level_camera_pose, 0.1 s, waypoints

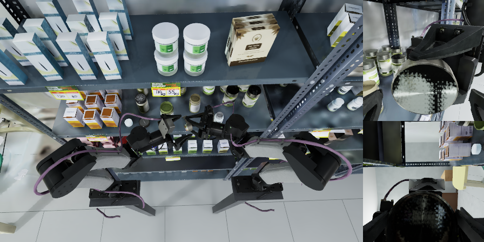R 27 694 369, -96 1 28, 1 100 0, 62. L 7 701 357, 90 -1 44, 44 -1 -90, 90. Camera 905, 0 88 48, 100 0 0
R507674342404501528501600500062 L502675339590499544544499410090

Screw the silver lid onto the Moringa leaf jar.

R507674342404502528501600499050 L502673340589497545545500411090
